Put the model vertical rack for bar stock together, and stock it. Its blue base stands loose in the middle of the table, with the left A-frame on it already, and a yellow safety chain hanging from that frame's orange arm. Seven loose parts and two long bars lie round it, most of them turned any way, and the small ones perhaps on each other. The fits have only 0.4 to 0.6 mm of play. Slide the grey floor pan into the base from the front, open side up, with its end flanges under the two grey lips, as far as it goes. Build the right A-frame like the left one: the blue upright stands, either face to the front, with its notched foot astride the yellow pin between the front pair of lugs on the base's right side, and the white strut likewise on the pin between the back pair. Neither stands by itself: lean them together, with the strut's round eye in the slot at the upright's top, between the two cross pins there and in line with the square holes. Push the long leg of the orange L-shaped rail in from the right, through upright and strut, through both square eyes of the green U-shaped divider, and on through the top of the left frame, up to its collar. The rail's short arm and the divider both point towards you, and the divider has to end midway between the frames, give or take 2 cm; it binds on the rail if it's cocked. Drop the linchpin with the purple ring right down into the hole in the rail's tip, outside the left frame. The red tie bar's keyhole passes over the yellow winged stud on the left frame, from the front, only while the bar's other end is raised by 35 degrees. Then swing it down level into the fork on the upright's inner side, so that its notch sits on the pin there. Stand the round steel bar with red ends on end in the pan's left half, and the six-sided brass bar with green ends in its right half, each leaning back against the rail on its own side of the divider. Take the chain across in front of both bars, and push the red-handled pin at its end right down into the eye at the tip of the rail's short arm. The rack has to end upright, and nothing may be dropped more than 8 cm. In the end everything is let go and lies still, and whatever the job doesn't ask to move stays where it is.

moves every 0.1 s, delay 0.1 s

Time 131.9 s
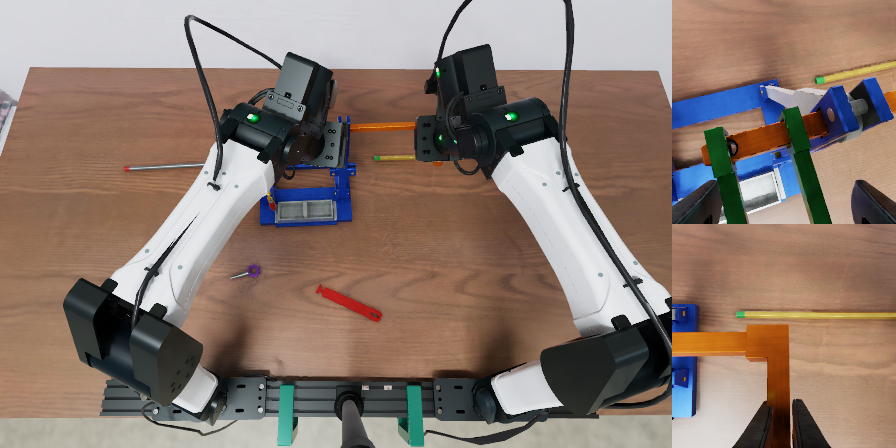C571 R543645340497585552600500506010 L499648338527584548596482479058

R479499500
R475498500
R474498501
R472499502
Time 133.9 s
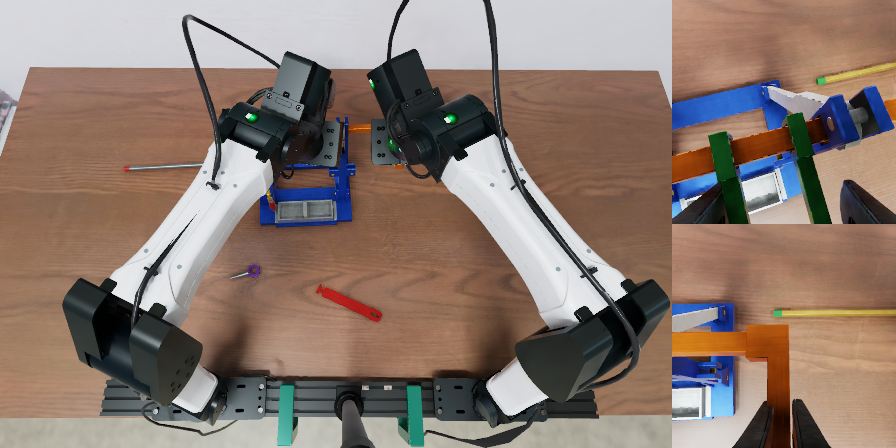C571 R527645338500585553600497505010 L498648339527584548596482479052

R486501504
R486501504
R489501503
R494500502
R497500502
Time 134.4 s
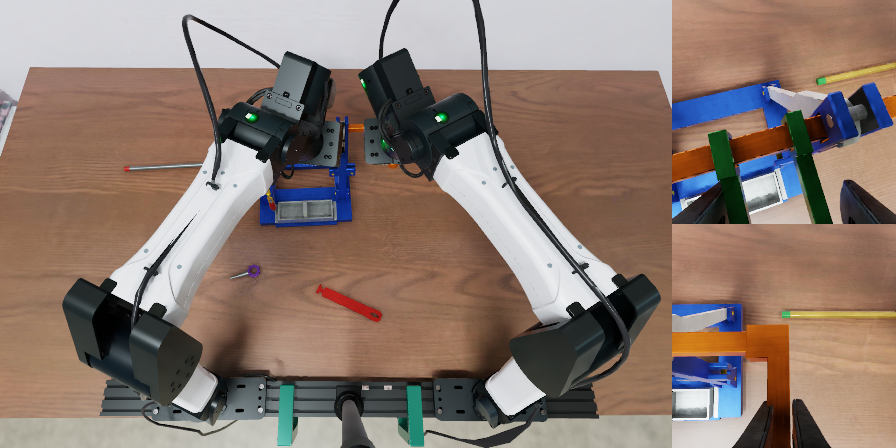C571 R525645339499585553600497506010 L498648339526584548596482479052

R498500502
R499500501
hold
hold
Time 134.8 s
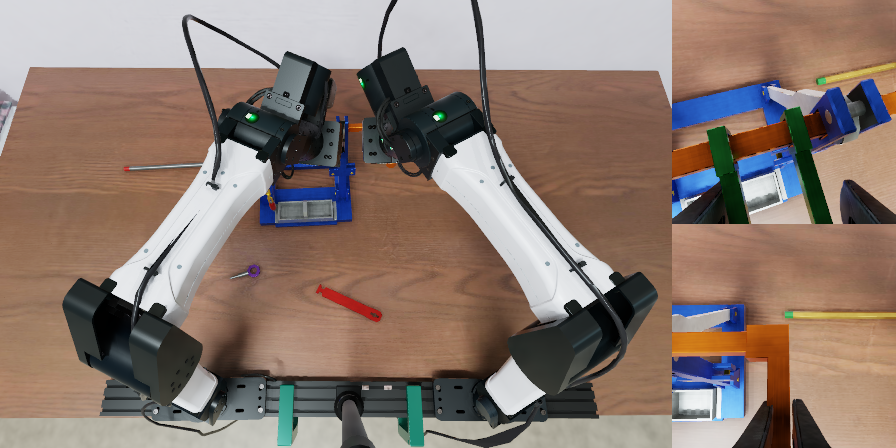C571 R524645339498585552600498506010 L498648339526584548596482479052

R497499500 L497487498501500499508
R494500500500500501491 L494474496503499498508
R492499500499500501491 L489469494502498498500
R492499500 L483467493502496498500
R491499500499500501491 L477468496502493497500
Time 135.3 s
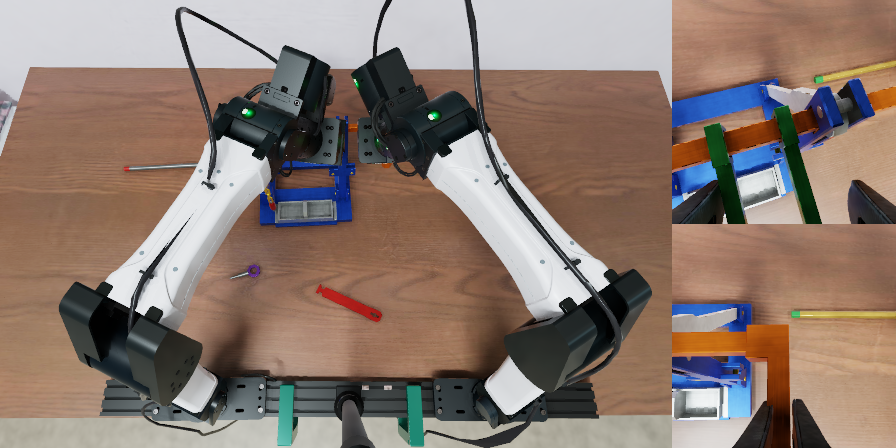C571 R522645339497586552600499507010 L497645338526584547596481479060

R491499500499500501491 L474469499502491496500
R490499500500500502491 L473477499499489496500
R487499499 L475485497497488496500
R488499499 L481489497497490497500
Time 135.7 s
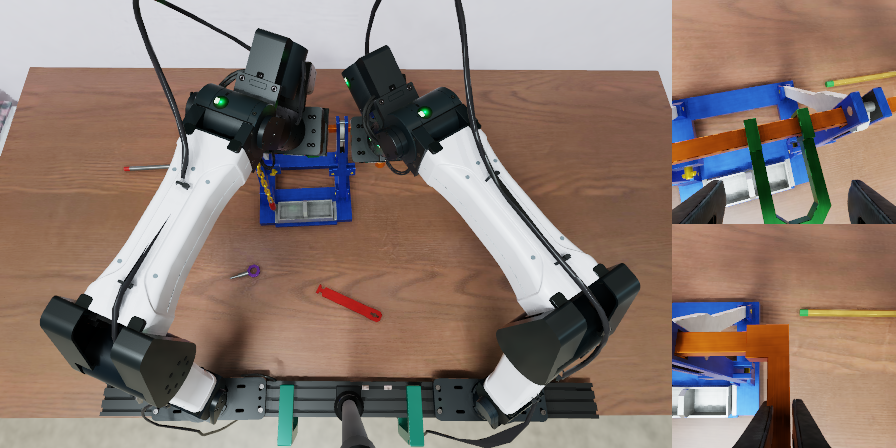C571 R519646339497586551600500507010 L491640338524585548597480486060

R486499499 L488490497499493497500
R487499499 L492490498500495498500
R486499499500499502491 L493492497500496498500
R490499499 L493492497501497498500
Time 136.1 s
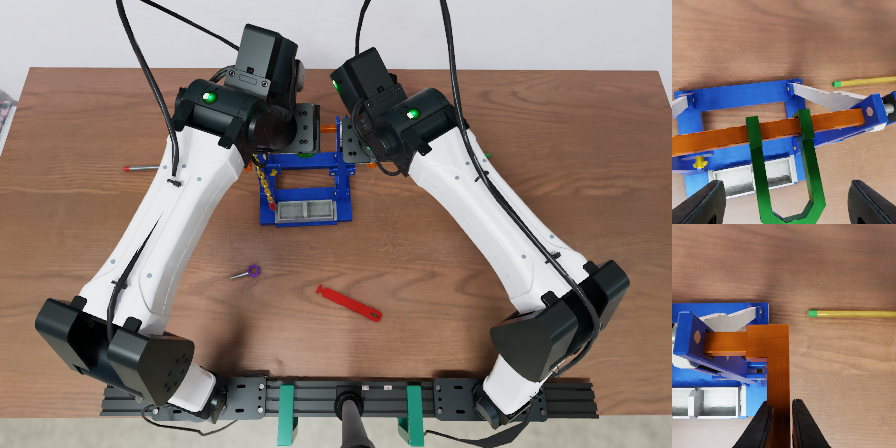C571 R516646339496586551600500507010 L488639337523585547597479491060

R490499499 L494493498501497498500
R488499499 L494493497501497499500
R486499499 L495493497501497499500
R487499499 L496494497
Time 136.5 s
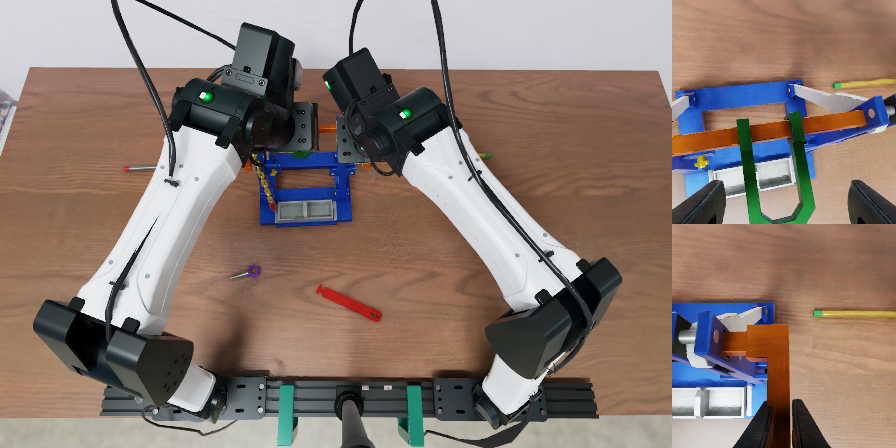C571 R514646339496586551600500507010 L488638338523585547597478492060

R491499499 L496497498
R494499500 L498501499
R495499500 L499503499
R495499499 L499504499
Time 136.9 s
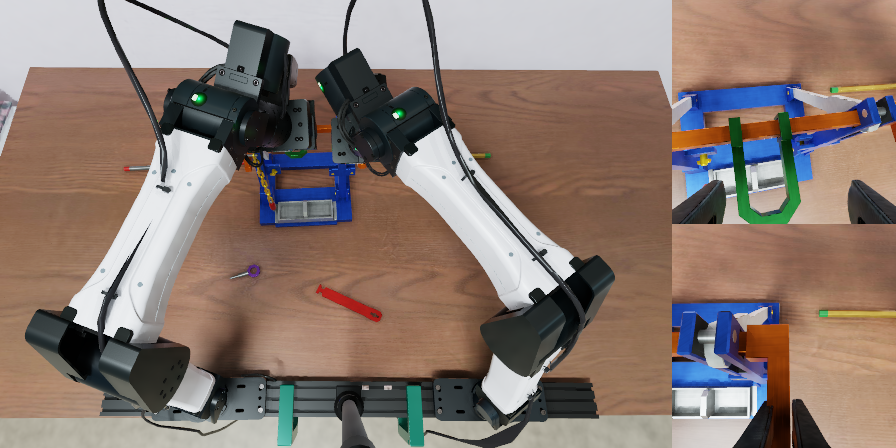C571 R512646339496586551600500507010 L487636337524584549597477494060

R495499499 L499503500
R496499500 L499503500
R496499500 L500503500
R496499499 L500503500
R496499500 L500503500
R497499500 L500503500
R497499500 L500503500
R497499500 L500503500
R497499499 L500503500
R498499500 L500503500
R498499499 L500502500
R498499499
hold
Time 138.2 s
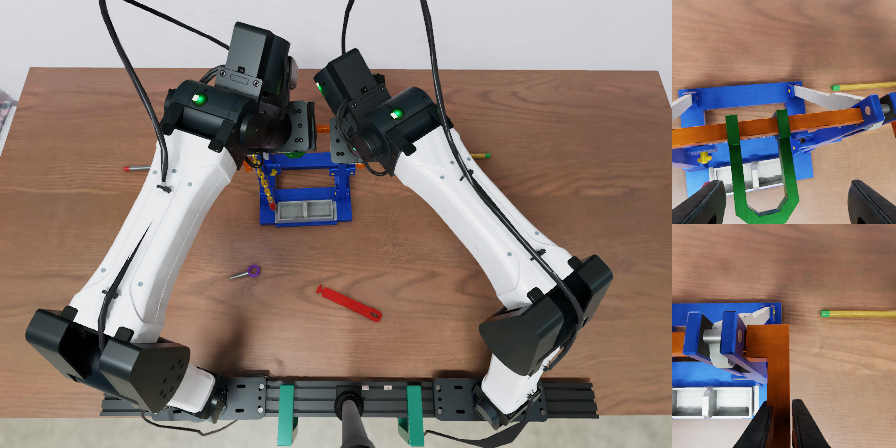C571 R512646339496586551600501507010 L487637337523584548597477494060

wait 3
R499500499500500501519
R499499499500500500519
R501499499500500499514
R508501499500501496500
R510487494502501497500
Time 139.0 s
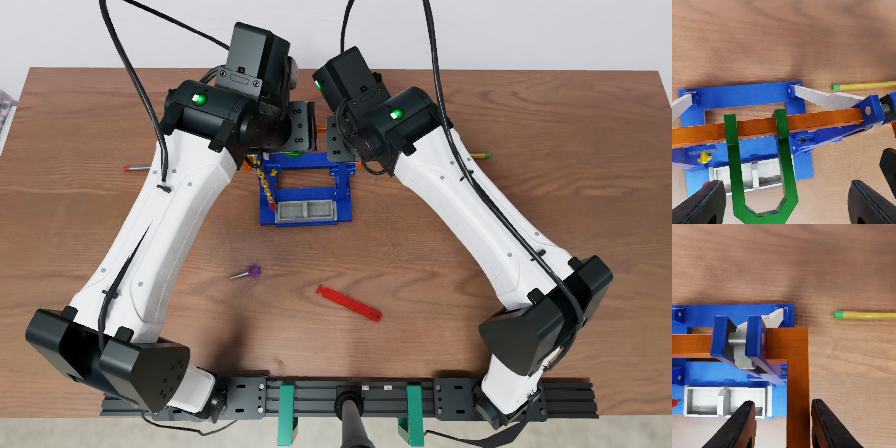C571 R509645339492585551600505508028 L487637337523584548597477494060

R511472488503501498500
R514460476503499498514
R516450467503497497514
R521463461502494495507
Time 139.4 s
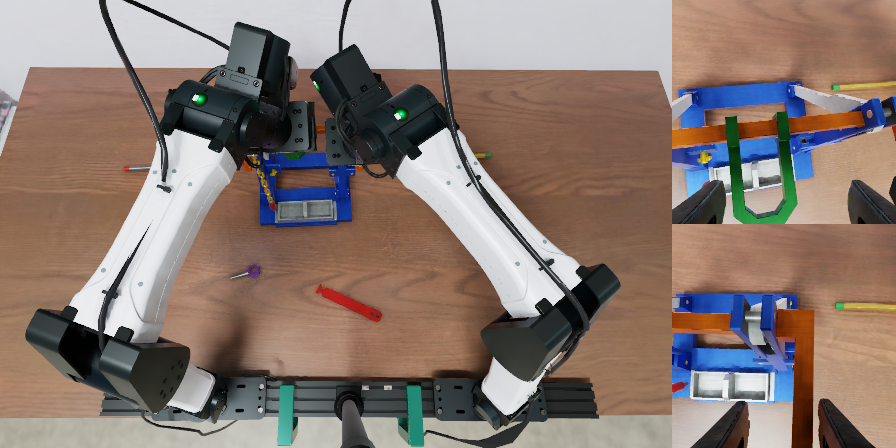C571 R509641335491586550599505510034 L487637337523584548597477494060

R525483462500492492500
R529505460495490488500
R526518473494492486500
R523524473493490485500
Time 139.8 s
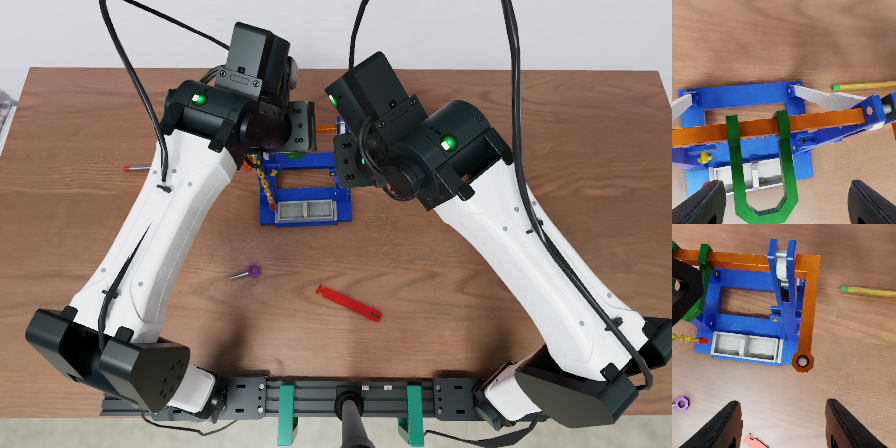C571 R511629320483586549598507521041 L487637337523584548597477494060

R523527468493487484500
R523523469494488485500
R520525470493486485500
R519532470492484484500
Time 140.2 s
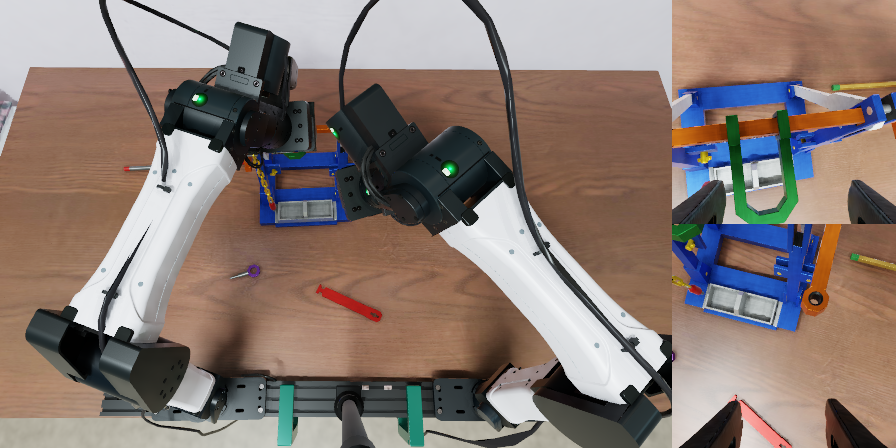C571 R512633311483590541595503532041 L487637337523584548597477494060

R519531477492487485500
R517536480491488484500
R515541482491487483500
R515542483491488483500
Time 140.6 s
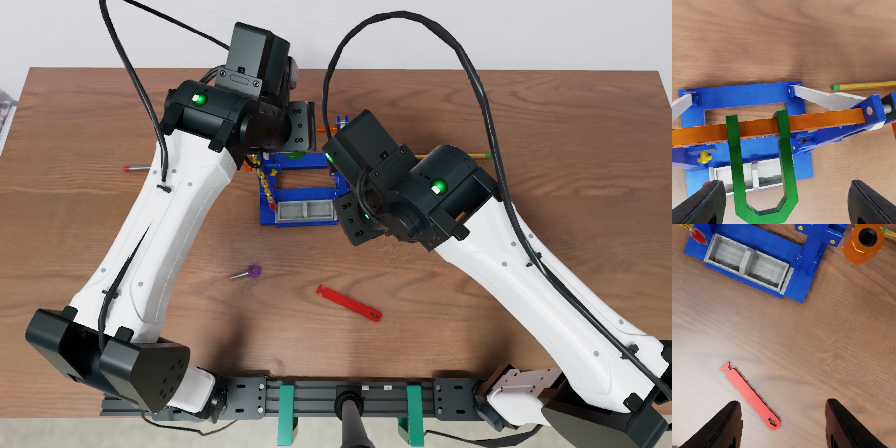C571 R512640303484594532588499547041 L487637337523584548597477494060

R514544481490487482500
R513548480489485482500
R514546482489487482500
R514548482489485482500
